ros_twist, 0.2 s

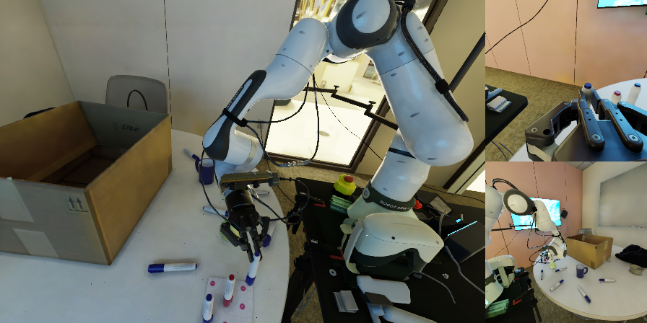R 395 257 138, -40 89 -21, 91 41 -2, 17. Camera 445 532 553, 4 -85 -53, -98 -13 14

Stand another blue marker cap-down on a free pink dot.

twist: {linear: {x: 0.003, y: 0.002, z: -0.004}, angular: {x: 0.01, y: 0.01, z: 0.03}}
gripper: {position: 0.000}
